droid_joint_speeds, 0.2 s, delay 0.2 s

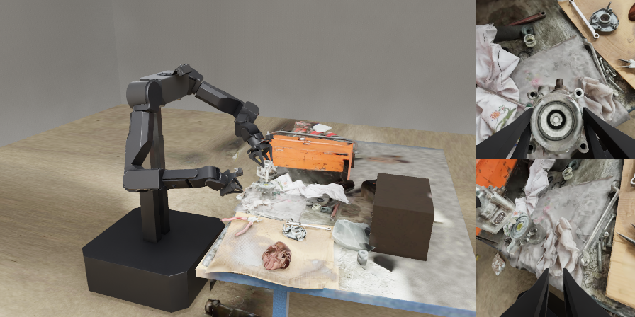R joints -6 24 5 -94 -59 12 57, 439 -197 120, 55 63 -54, 36 -77 -53, 15. L joints 59 -17 -84 97 60 53 -50, 503 -17 184, 59 -27 -76, -42 -91 -1, 54. Camera 985 -1733 855, -32 88 -34, 94 34 0

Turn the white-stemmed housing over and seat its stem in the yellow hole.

[0.01, 0.00, -0.01, -0.01, 0.01, -0.02, -0.01, 0.84, -0.01, 0.01, 0.00, 0.00, -0.02, 0.01, -0.01, 0.87]
